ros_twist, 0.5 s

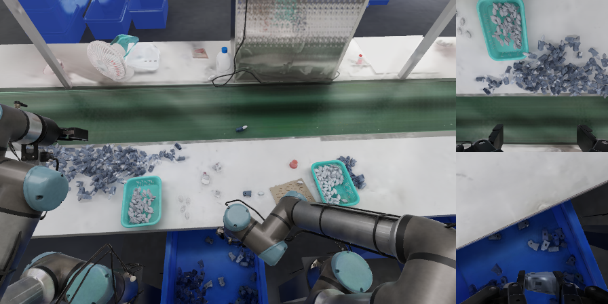R 140 -44 48, 0 0 -100, -41 -91 0, 37. L 381 440 428, 48 -1 -88, 2 100 -1, 87. Camera -93 -2 1047, 54 -4 -84, -5 -100 1

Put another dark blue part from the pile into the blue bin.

right_twist: {linear: {x: 0.000, y: 0.001, z: 0.010}, angular: {x: 0.00, y: 0.00, z: 0.00}}
right_gripper: {position: 0.052}
left_twist: {linear: {x: 0.000, y: 0.000, z: 0.000}, angular: {x: 0.00, y: 0.00, z: 0.00}}
left_gripper: {position: 0.088}
